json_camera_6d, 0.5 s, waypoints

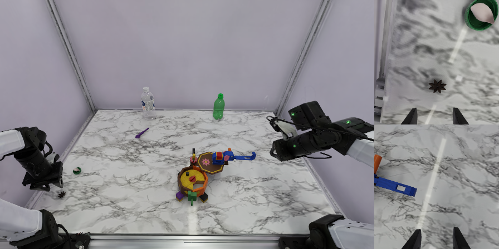R 314 97 628, -14 32 94, 96 -17 21, 30. L -485 226 655, -3 76 65, 94 -20 27, 40. Camera 659, 1 -77 -64
{"right": {"position": [0.314, 0.097, 0.628], "rotation": [-0.227, -0.931, 0.286, 0.963, -0.171, 0.208], "gripper": 0.030}, "left": {"position": [-0.485, 0.226, 0.655], "rotation": [-0.334, -0.616, 0.713, 0.942, -0.195, 0.273], "gripper": 0.040}}

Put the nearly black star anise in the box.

{"right": {"position": [0.314, 0.097, 0.628], "rotation": [-0.227, -0.931, 0.287, 0.963, -0.171, 0.208], "gripper": 0.030}, "left": {"position": [-0.481, 0.231, 0.653], "rotation": [-0.335, -0.609, 0.719, 0.942, -0.202, 0.268], "gripper": 0.041}}
